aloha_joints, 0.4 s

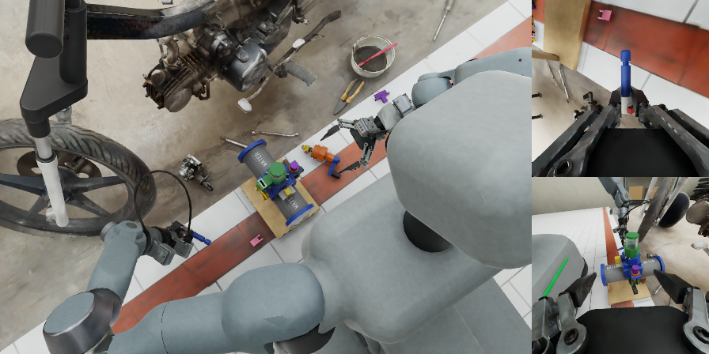R joints -16 13 -72 110 38 23 -26, 241 -91 298, 9 90 -43, 99 -10 -2, 100. L joints 8 -25 82 -76 40 -36 7, 299 338 84, -5 -42 -91, -47 81 -35, 16. Camera 48 229 1376, 21 -13 -97, -53 -84 0
[0.134, -0.439, 1.429, -1.327, 0.705, -0.635, 0.129, 0.15, -0.275, 0.232, -1.263, 1.915, 0.658, 0.399, -0.454, 0.99]

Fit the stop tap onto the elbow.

[-0.059, -0.453, 1.391, -1.612, -0.044, -0.193, 0.959, 0.00, -0.387, 0.199, -1.170, 1.777, 0.766, 0.595, -0.559, 1.00]
